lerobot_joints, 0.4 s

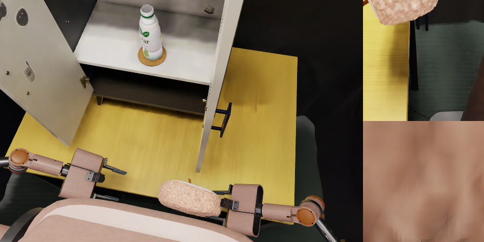R joints 104 -51 -131 -109 79 57 -57, 213 -117 197, 3 79 -61, 100 -4 0, 71. L joints 58 27 -5 -115 54 -23 -84, 205 188 250, 0 -88 -48, -100 0 -1, 78. Camera 68 -43 1132, 41 8 -91, 19 -98 0
{"right_j1.pos": 103.8, "right_j2.pos": -51.2, "right_j3.pos": -131.5, "right_j4.pos": -108.8, "right_j5.pos": 79.2, "right_j6.pos": 56.7, "right_j7.pos": -56.6, "right_grip.pos": 91, "left_j1.pos": 58.0, "left_j2.pos": 26.9, "left_j3.pos": -4.8, "left_j4.pos": -115.1, "left_j5.pos": 54.3, "left_j6.pos": -22.8, "left_j7.pos": -83.6, "left_grip.pos": 100}

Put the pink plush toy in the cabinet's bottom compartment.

{"right_j1.pos": 105.7, "right_j2.pos": -65.1, "right_j3.pos": -134.8, "right_j4.pos": -106.4, "right_j5.pos": 67.3, "right_j6.pos": 59.9, "right_j7.pos": -49.8, "right_grip.pos": 62, "left_j1.pos": 58.1, "left_j2.pos": 27.2, "left_j3.pos": -5.2, "left_j4.pos": -115.0, "left_j5.pos": 54.1, "left_j6.pos": -23.0, "left_j7.pos": -83.6, "left_grip.pos": 100}
